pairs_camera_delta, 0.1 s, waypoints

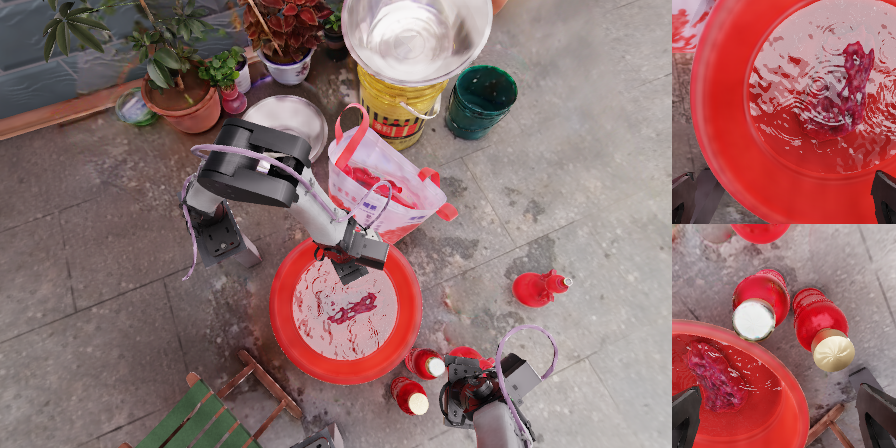R 258 358 732, 6 31 95, -12 94 -31, 79. L 22 85 858, 8 24 97, 44 86 -26, 90. Camera 1167, 0 -32 -95

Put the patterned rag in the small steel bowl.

R: position x=+6 y=-4 z=+69 rotation rx=+0.3 ry=-1.2 rz=+8.2 grip=-1 | L: position x=+25 y=+71 z=+55 rotation rx=-2.8 ry=-3.3 rz=+0.0
